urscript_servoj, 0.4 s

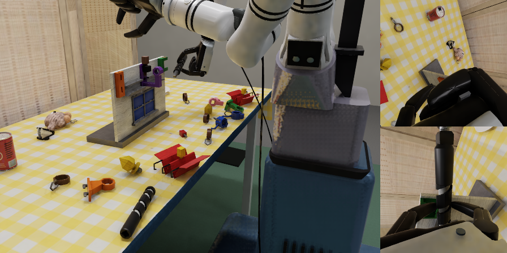R joints 55 -82 67 -103 68 88 41, 432 -166 183, 95 18 -26, -21 -25 -95, 20, tips -7 78 132, -5 122 139, -14 89 85, -32 88 81, -51 93 79. L joints 1 -63 -26 -131 95 71 63, 364 265 338, 66 -14 -73, 66 -36 66, 28, tips 13 70 134, 16 121 140, 20 86 84, 37 87 77, 56 94 73. Camera -49 878 391, 36 -86 -35, -92 -39 0
servoj([0.9534, -1.4328, 1.1755, -1.8062, 1.1823, 1.5358, 0.7218]) # right
rq_move(207) # right
set_thumb([-0.007, 0.078, 0.132]) # right
set_index([-0.005, 0.122, 0.139]) # right
set_middle([-0.014, 0.089, 0.085]) # right
set_ring([-0.032, 0.088, 0.081]) # right
set_little([-0.051, 0.093, 0.079]) # right
servoj([0.0258, -1.0971, -0.4471, -2.2819, 1.6606, 1.2444, 1.1078]) # left
rq_move(186) # left
set_thumb([0.013, 0.070, 0.134]) # left
set_index([0.016, 0.121, 0.140]) # left
set_middle([0.020, 0.086, 0.084]) # left
set_ring([0.037, 0.087, 0.077]) # left
set_little([0.056, 0.094, 0.073]) # left

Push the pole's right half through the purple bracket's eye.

servoj([1.0118, -1.5086, 1.2467, -1.7916, 1.2056, 1.5422, 0.9506]) # right
rq_move(255) # right
rq_move(173) # left
set_thumb([0.013, 0.071, 0.133]) # left
